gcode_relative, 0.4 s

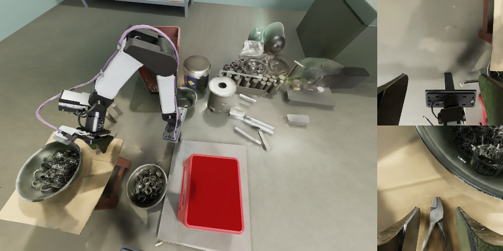R 252 -75 291, 8 82 -57, 100 -10 0, 42. L 270 351 510, 46 -1 -89, 0 -100 1, 87. Camera -150 0 811, 11 -46 -88, -97 -24 0

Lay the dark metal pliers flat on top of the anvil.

T1 G91 G1 X0.2 Y0.1 Z-0.3 A0.1 B-0.1 C0.0 S37.2
